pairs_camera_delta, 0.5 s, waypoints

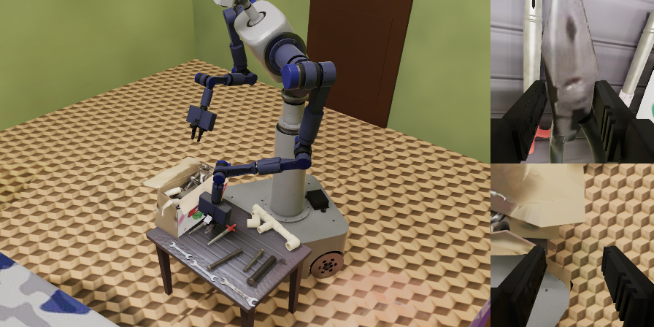R -244 -125 2162, -28 94 21, -78 -35 52, 33. L -148 275 1963, -15 76 64, -82 -45 35, 29. Base. Head 0 75. Camera 1408, 0 -83 -56

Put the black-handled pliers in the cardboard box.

R: position x=+0 y=+0 z=+0 grip=+1 | L: position x=+27 y=-51 z=-58 rotation rx=+0.1 ry=+0.3 rz=-0.5 grip=-29 | base forward=+0 left=+0 turn_left=+0.0 | head pan=+0.0 tilt=-0.1
